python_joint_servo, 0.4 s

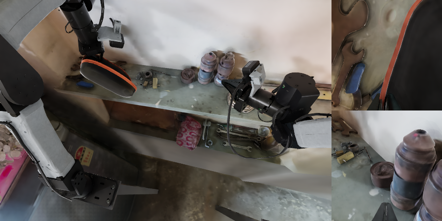R joints 19 112 39 59 -39 -8, 388 -64 100, 51 84 -19, 85 -52 -1, 0. L joints 5 118 111 -80 -8 67, 401 369 140, 3 14 -99, -87 -48 -9, 5. Camera 54 -3 554, 41 20 -89, 23 -97 -11
right.servo_j([0.338, 1.957, 0.682, 1.032, -0.678, -0.147])
right.gripper.move(0.000)
left.servo_j([0.092, 2.063, 1.933, -1.401, -0.132, 1.162])
left.gripper.move(0.005)

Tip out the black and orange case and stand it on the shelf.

left.servo_j([-0.035, 1.989, 1.835, -1.226, -0.420, 1.350])
left.gripper.move(0.000)
